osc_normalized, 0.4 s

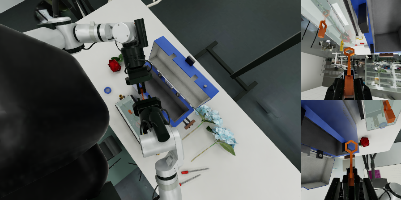R 259 4 293, 20 72 -67, -94 32 6, 35. L 273 45 291, -28 -73 -62, 95 -30 -8, 12. Camera 202 -124 894, 12 18 -98, 82 -58 0

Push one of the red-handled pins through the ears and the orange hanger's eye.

[-0.004, -0.011, -0.009, -0.003, -0.001, 0.015, 0.19, -0.002, 0.001, 0.006, 0.000, 0.000, 0.000, 0.97]
